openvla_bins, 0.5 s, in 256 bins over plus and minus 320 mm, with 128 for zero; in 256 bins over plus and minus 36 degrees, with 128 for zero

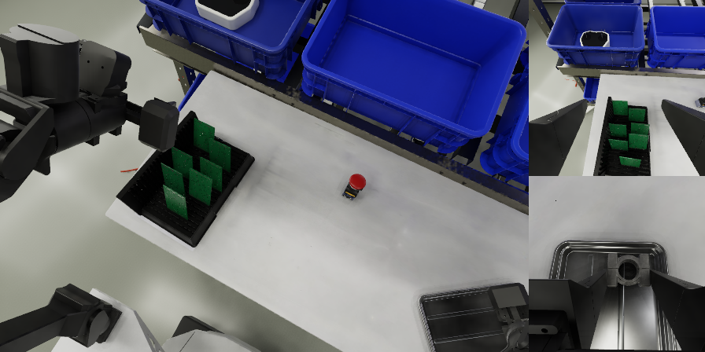R 513 315 675, 54 27 80, 14 91 -40, 45. L -184 -123 525, 31 -41 86, 91 39 -15, 86. Camera 770, 1 -39 -92

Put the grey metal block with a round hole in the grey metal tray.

128 129 130 128 127 129 178 128 128 128 128 128 128 255
